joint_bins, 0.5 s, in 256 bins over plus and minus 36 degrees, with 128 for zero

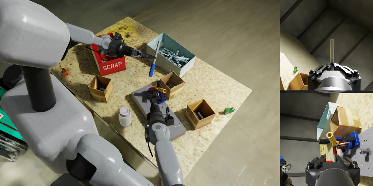R joints -23 20 -41 121 144 7 -1, 484 -42 160, 65 71 -26, -8 -28 -96, 27. L joints 135 36 -84 -101 -131 -3 37, 525 2 364, 34 -94 7, -70 -20 69, 12. Camera -48 -480 1045, 43 44 -79, 71 -70 0

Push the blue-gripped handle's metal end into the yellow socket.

128 128 128 128 128 128 128 81 142 125 105 103 88 144 114 0
